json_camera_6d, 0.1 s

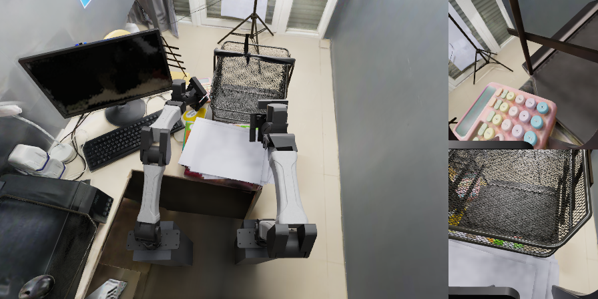R 148 -55 892, -2 -34 94, 100 -1 2, 74. L -123 -258 1212, 58 -40 71, 59 81 -2, 63. Camera 984, 1 -46 -89
{"right": {"position": [0.148, -0.055, 0.892], "rotation": [-0.007, -0.941, -0.339, 1.000, -0.013, 0.016], "gripper": 0.074}, "left": {"position": [-0.123, -0.258, 1.212], "rotation": [0.567, -0.432, -0.702, 0.586, 0.810, -0.025], "gripper": 0.063}}

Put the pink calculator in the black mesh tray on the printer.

{"right": {"position": [0.148, -0.055, 0.893], "rotation": [-0.007, -0.941, -0.338, 1.000, -0.014, 0.016], "gripper": 0.074}, "left": {"position": [-0.130, -0.261, 1.213], "rotation": [0.562, -0.442, -0.699, 0.599, 0.800, -0.025], "gripper": 0.065}}
